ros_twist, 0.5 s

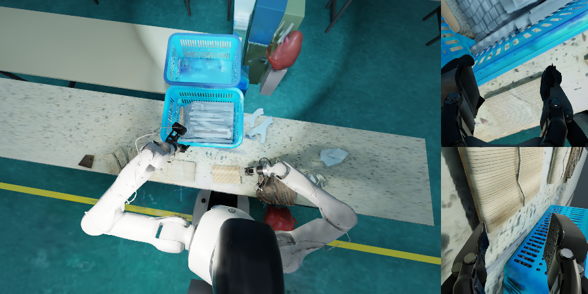R 320 -59 67, -22 84 -50, -13 48 87, 61. L 427 321 225, 42 -16 -89, -38 -93 -1, 65. Camera 299 81 1013, 17 3 -98, 15 -99 0

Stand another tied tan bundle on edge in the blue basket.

right_twist: {linear: {x: 0.000, y: 0.000, z: 0.000}, angular: {x: 0.00, y: 0.00, z: 0.00}}
right_gripper: {position: 0.060}
left_twist: {linear: {x: -0.103, y: -0.083, z: -0.047}, angular: {x: 0.00, y: 0.03, z: -0.44}}
left_gripper: {position: 0.066}
